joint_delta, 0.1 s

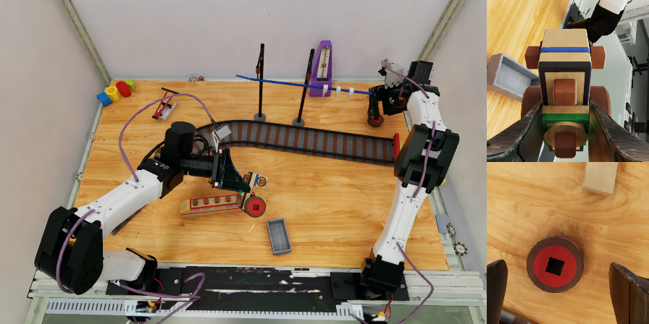R joints -16 136 118 -35 -22 -27, 569 -422 60, 63 21 -75, 31 -95 0, 76. L joints -27 75 45 -1 59 -33, 202 31 202, 1 -97 -26, -50 -23 84, 31. Camera -178 10 953, 51 3 -86, 2 -100 -2

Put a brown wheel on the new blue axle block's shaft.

R473525518467379365501 L500500500500500500488
